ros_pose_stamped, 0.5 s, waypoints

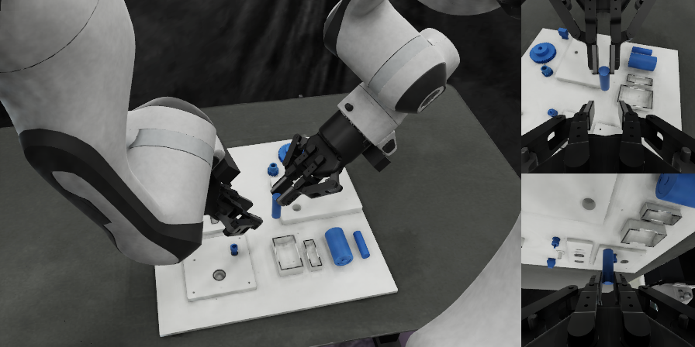R 410 -134 109, -19 76 -63, -97 -24 0, 15. L 390 -67 94, 15 -63 -76, -97 -23 0, 32. Camera -107 9 720, 67 -13 -73, -19 -98 0
right_pose: {position: {x: 0.4096, y: -0.1339, z: 0.1093}, orientation: {x: -0.711, y: 0.555, z: 0.340, w: 0.266}}
right_gripper: {position: 0.0146}
left_pose: {position: {x: 0.3899, y: -0.0667, z: 0.0940}, orientation: {x: 0.737, y: -0.581, z: 0.271, w: 0.213}}
left_gripper: {position: 0.0320}

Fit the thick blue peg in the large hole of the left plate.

right_pose: {position: {x: 0.4011, y: -0.1205, z: 0.1110}, orientation: {x: -0.712, y: 0.562, z: 0.331, w: 0.261}}
right_gripper: {position: 0.0002}
left_pose: {position: {x: 0.3894, y: -0.0664, z: 0.0927}, orientation: {x: 0.737, y: -0.582, z: 0.270, w: 0.214}}
left_gripper: {position: 0.0322}
